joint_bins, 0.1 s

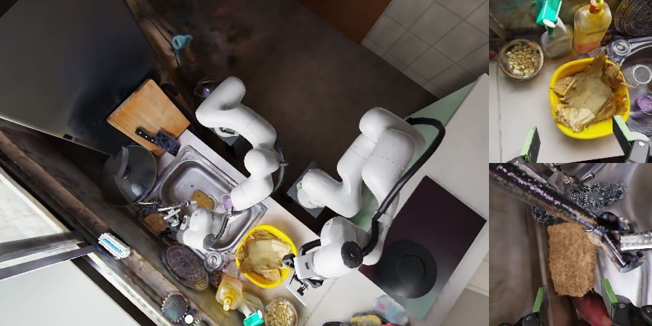R joints -92 -78 113 -112 30 146 130, 632 -172 63, 42 -65 -64, -79 9 -61, 66. L joints 6 -64 7 -161 2 127 10, 346 370 398, 49 0 -87, 3 -100 1, 87. Camera 263 57 1418, -12 -10 -99, -65 76 0

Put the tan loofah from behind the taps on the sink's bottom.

125 127 130 129 129 130 128 192 128 128 128 128 128 128 128 254
